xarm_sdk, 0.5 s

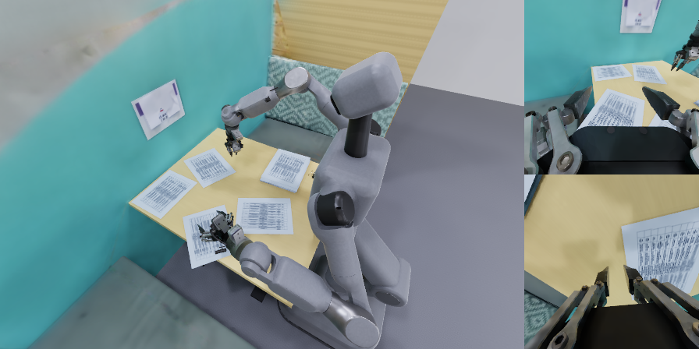R 635 -157 84, 14 -12 -98, 51 86 -3, 28. L 415 328 214, 92 -28 -28, -28 -96 3, 88. Camera -23 672 991, 34 -61 -72, -87 -49 0
right.set_servo_cartesian([634.6, -156.9, 83.8, -178.0, 10.3, 149.7])
right.set_gripper_position(273)
left.set_servo_cartesian([414.5, 327.5, 213.8, 174.5, -73.5, -11.0])
left.set_gripper_position(850)

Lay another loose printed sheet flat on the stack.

right.set_servo_cartesian([665.6, -149.5, 70.8, -179.2, 10.1, 153.5])
right.set_gripper_position(275)
